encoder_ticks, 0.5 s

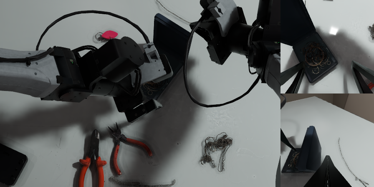R joints 21 113 72 -6 -46 -37, 404 -17 114, 19 84 -50, 98 -22 0, 0. L joints -46 89 41 -2 -2 1, 266 32 58, 46 -44 -77, -71 -70 -3, 98. Camera -40 -82 882, 32 14 -94, 40 -92 0
2284,3332,2867,1983,1521,1628,0,1526,3061,2512,2024,2029,2057,98

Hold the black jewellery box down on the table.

2294,3344,2879,1983,1527,1633,0,1384,3131,2417,2230,1638,1693,98
